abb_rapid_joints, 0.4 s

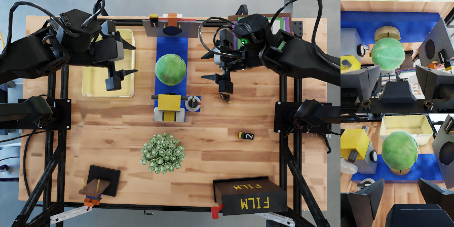R joints -33 83 53 -18 -24 -23, 154 -103 154, 0 74 -68, 100 -1 -1, 56. L joints 32 76 57 -26 15 24, 163 119 189, 14 -70 -69, 99 9 11, 59. Camera -14 -5 737, 3 2 -100, 2 -100 -2
T_ROB_R: MoveAbsJ [-33.4,82.6,53.2,-17.9,-23.7,-23.4], vmax, fine, tool0;
T_ROB_R: g_MoveTo 56.4;
T_ROB_L: MoveAbsJ [32.4,76.1,57.3,-26.3,14.8,23.6], vmax, fine, tool0;
T_ROB_L: g_MoveTo 59.1;

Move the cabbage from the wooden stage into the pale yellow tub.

T_ROB_R: MoveAbsJ [-33.4,82.6,53.6,-17.9,-23.6,-23.2], vmax, fine, tool0;
T_ROB_R: g_MoveTo 55.6;
T_ROB_L: MoveAbsJ [33.0,79.5,59.9,-29.0,17.3,24.9], vmax, fine, tool0;
T_ROB_L: g_MoveTo 57.9;
